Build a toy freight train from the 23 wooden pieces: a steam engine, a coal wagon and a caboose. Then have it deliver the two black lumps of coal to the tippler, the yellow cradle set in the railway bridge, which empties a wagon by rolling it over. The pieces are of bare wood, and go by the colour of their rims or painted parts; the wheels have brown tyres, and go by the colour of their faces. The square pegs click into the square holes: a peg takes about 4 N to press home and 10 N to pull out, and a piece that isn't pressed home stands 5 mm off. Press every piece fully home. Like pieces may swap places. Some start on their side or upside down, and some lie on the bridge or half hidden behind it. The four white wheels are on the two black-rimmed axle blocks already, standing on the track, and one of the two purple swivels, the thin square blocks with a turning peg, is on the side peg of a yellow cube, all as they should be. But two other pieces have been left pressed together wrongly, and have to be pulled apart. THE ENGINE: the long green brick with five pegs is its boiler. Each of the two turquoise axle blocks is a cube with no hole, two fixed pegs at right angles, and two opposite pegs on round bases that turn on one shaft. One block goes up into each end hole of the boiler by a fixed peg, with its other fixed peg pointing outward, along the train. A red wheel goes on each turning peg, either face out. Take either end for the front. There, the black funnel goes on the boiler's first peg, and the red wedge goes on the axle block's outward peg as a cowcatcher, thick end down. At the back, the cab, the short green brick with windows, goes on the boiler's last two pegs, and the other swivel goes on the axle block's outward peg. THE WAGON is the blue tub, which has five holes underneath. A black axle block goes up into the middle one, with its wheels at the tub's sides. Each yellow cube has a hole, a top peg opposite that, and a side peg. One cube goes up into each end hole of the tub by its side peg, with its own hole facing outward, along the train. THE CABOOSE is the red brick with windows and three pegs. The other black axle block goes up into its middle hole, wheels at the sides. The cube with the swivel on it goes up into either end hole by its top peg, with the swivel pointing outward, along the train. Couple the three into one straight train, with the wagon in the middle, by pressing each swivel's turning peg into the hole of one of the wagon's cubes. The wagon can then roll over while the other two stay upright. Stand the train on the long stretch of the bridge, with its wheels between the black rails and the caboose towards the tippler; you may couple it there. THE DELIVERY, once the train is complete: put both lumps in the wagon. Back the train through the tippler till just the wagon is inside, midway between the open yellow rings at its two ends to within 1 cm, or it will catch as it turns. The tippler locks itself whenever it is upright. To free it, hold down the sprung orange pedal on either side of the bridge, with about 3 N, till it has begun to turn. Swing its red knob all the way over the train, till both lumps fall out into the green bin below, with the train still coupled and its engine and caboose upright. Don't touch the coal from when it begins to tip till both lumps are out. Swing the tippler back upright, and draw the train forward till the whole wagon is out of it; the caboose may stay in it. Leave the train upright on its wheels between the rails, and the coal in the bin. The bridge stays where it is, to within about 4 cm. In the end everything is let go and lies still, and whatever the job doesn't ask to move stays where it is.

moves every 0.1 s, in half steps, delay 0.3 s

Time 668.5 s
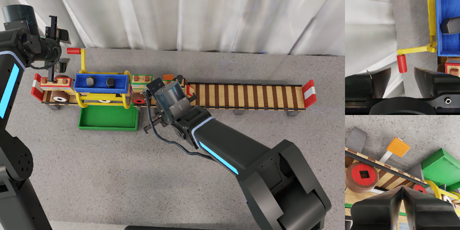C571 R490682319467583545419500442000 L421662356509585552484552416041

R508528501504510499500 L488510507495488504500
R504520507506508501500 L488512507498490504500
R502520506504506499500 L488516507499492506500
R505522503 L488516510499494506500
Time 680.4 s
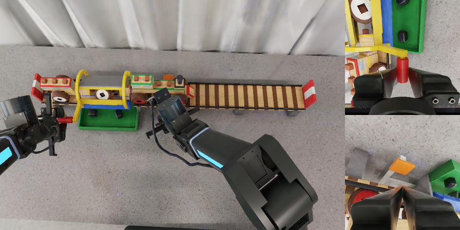C571 R494692318472581551413501451000 L417681309502587549498549413020

L500446528
L501444536
L500444544
L500446550
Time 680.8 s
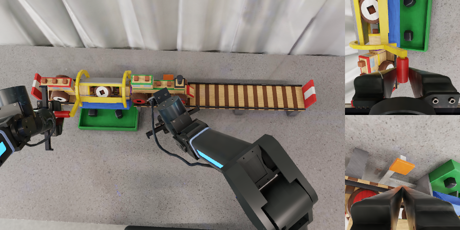C571 R494692318472581551413501451000 L418674312502588548498548412020

L501452554
L500454562507500502490
L501458567507500502490
L501464570507500502490
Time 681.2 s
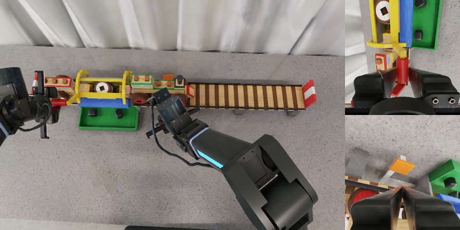C571 R494692318472581551413501451000 L418667317503589546498547412020

L501474570
L501482567
L500490565
L501496564
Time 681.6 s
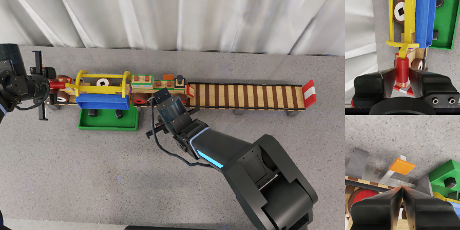C571 R494692318472581551413501451000 L418659329503588548498548412020

L500502562
L500508557
L499512552
L500516550
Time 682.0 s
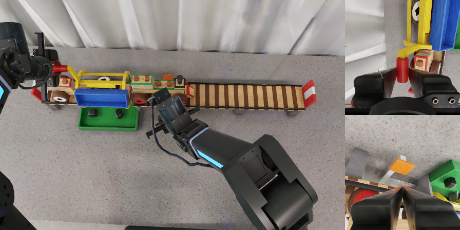C571 R494692318472581551413501451000 L418658341503587549498549413020

L501518546
L500520541
L499522537
L500522534
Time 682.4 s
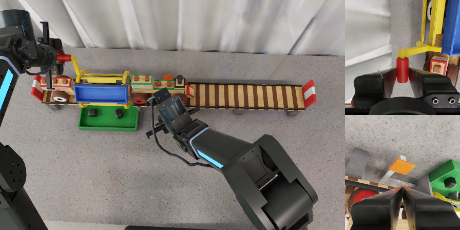C571 R494692318472581551413501451000 L418661351503587549498549413020

L501522530
L500524528
L499524524
L499524521
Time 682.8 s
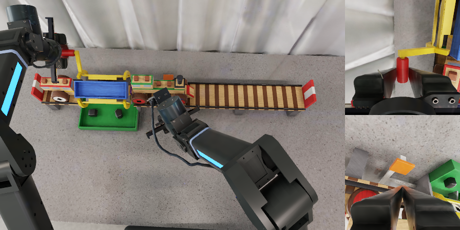C571 R494692318472581551413501451000 L418665357503587549498549413020

L501524517
L501524517
L502526514
L502526512
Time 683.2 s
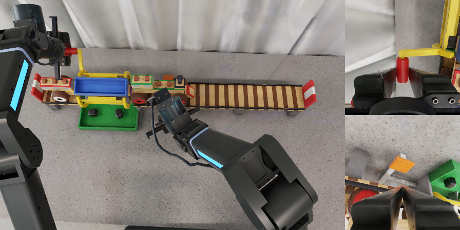C571 R494692318472581551413501451000 L418669361503587549498549413020

L501518507
L501518504
L503520503
L501518502
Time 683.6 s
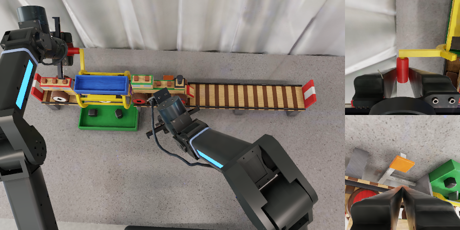C571 R494692318472581551413501451000 L418672363503587550498550413020

L502522499494500502490
L503524497494500502490
L502520496494500502490
L502516496
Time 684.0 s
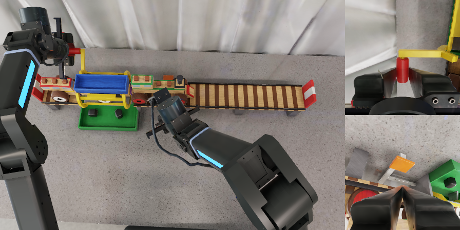C571 R494692318472581551413501451000 L419674364503586550498550414020

L502516496
L502516496
L502516496
L502516496
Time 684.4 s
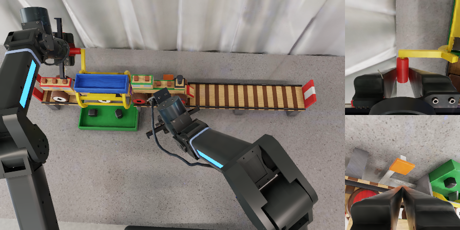C571 R494692318472581551413501451000 L419674365503587550498550413020

L502516496
L501514494
L501514494
L502514496
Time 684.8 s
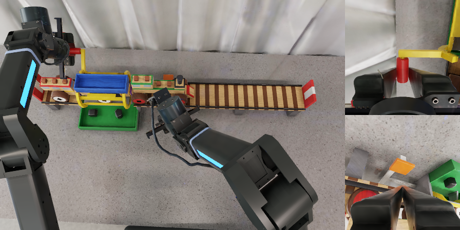C571 R494692318472581551413501451000 L419674365503587549498549413020

L502514496
L502504499498500501520
L500494503502500499520
L501496502502500499517
L499484508
R507472489500500500540 L499476508506500501500
R513446479500498500540 L499470506506500501500
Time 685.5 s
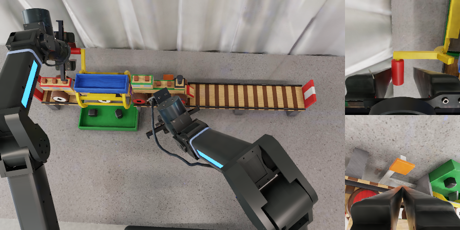C571 R494692318472581551413501451000 L419677363503588547498547412037

R510446481500498500536 L499470506506500501500
R514452483500494500516 L498470504506500501500
R525454480500490500505 L498472504507500499500
R529458497503478503500 L498472504507500499500
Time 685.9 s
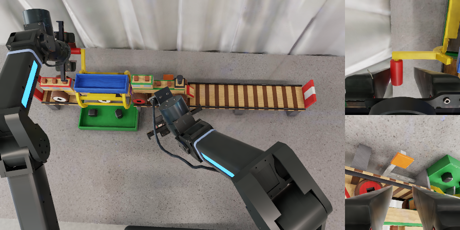C571 R495685316471580552413500451035 L419676363503588547498547412039

R527468514506470508500 L498472504506500501500
R527484520505464509500 L498474507506500501500
R525484526509460511500 L499472506506500501500
R519482529510456512500 L498472504507500499500
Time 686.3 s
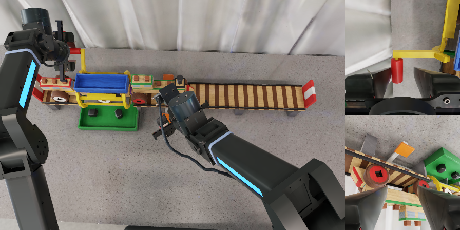C571 R498677315466579551416499446046 L419675362503588547498547412039

R518482532512456514500 L498472504507500499500
R520488527510456512500 L498474507506500501500
R522492523509456511500 L498474507
R521490522507456512500 L497474505
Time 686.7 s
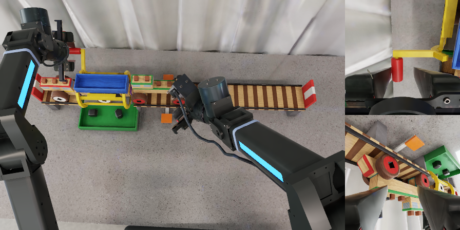C571 R504673321448573544432496427046 L419674362503588547498547412039

R521492519507456512500 L497474505507498499500
R523492518507456512500 L497472505507498499500
R523494518506456513500 L497474505507498499500
R523492515506456513500 L497474505
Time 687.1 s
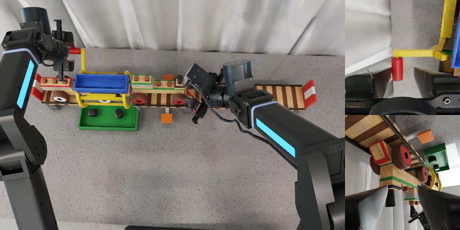C571 R509670328433565534452496412046 L419673361503588547498547412039

R523494512504456515500 L497472505
R516496507503460513500 L497472505
R511498504503464513500 L497472505
R489510499500472510500 L498472507
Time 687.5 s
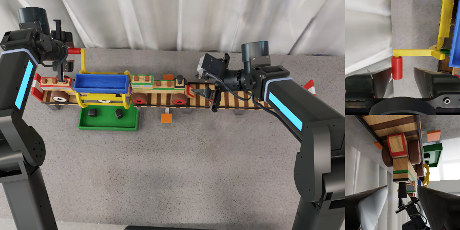C571 R514667334421558520475500403046 L419672361503588547498547412039

R471522496498478510500 L497472505
R454532491495486507500 L497470505
R451532488495492507500 L497470505
R457526492497498505500 L497472505
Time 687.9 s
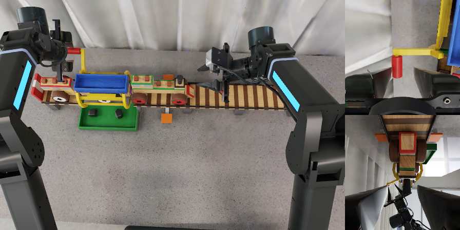C571 R515666338415553507494503400046 L419671360503588547498547412039

R469520494 L498474507
R476518496 L498472507
R479516497 L497470505
R481518495494500502500 L497470505
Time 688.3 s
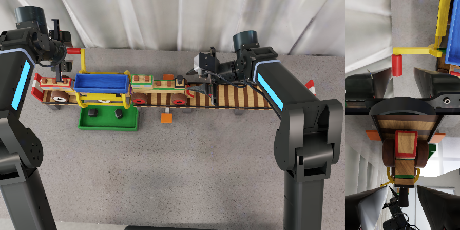C571 R508671337414551503499504400046 L419670359503588547498547412039

R482518494493500501500 L497472505
R484518493494500499500 L497474505
R484518493 L498474507
R485518494 L498474507
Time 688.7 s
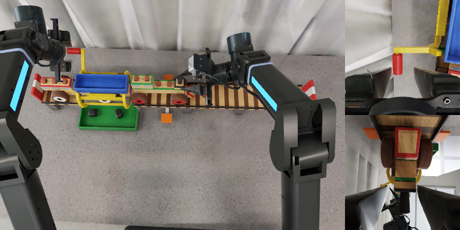C571 R504673337413550503498504400046 L419669359503588547498547412039

R489516496 L498474507
R495516494493500501500 L498476507
R498514494493500501500 L498476507
R499510496 L499478508
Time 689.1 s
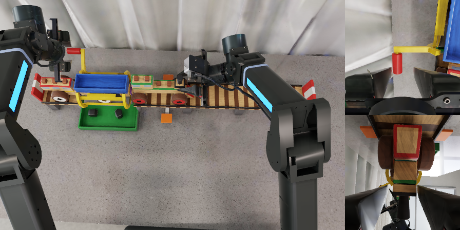C571 R501674337413550503499505400046 L419668359503588547498547412039

R499508496 L498476510507500499500
R499508493 L498480510
R499506493 L498488507
R499504496 L499492506
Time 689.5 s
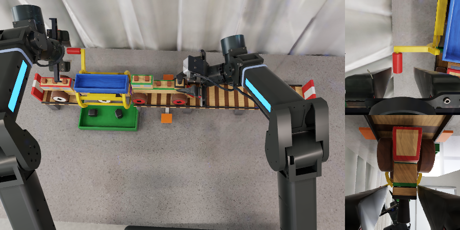C571 R501675337414550503499504400046 L419667358503588547498547412039

L501494504
L501496502
hold
hold
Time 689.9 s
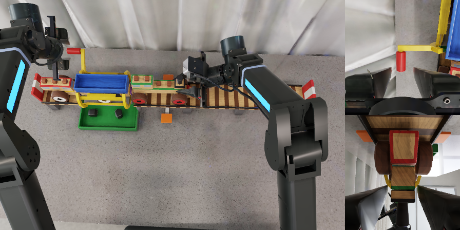C571 R501676337414550502498502400046 L418666359503587549498549413039

hold
hold
R486506502
R474510500
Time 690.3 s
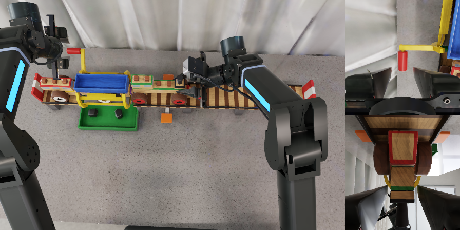C571 R501676336413550502499501400046 L418665360503587550498550413039

R472512500
R478512502
R485514504
R488514505
R487514506
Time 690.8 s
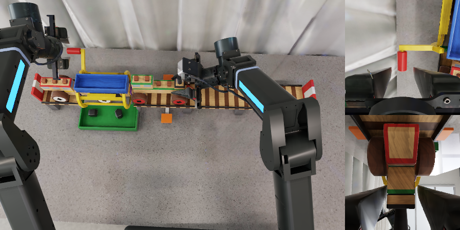C571 R497677336413549501499501400046 L418665359503587549498549413039

R491512505
R491512505
R489510506
R491510505
